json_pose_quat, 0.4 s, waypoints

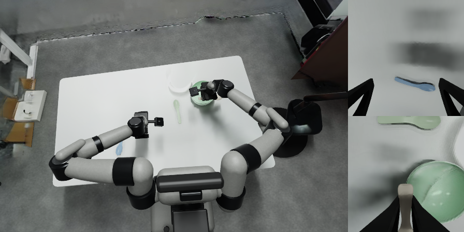R 467 -153 144, -2 23 -97, 99 14 1, 16. L 314 184 160, 4 2 -100, -100 0 -4, 89. Camera -36 42 1232, 35 -2 -94, -7 -100 -1
{"right": {"position": [0.467, -0.153, 0.144], "rotation": [0.085, -0.651, -0.750, -0.080], "gripper": 0.016}, "left": {"position": [0.314, 0.184, 0.160], "rotation": [0.021, -0.706, 0.707, -0.008], "gripper": 0.089}}

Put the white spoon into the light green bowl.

{"right": {"position": [0.547, -0.105, 0.127], "rotation": [0.128, -0.695, -0.696, -0.124], "gripper": 0.000}}
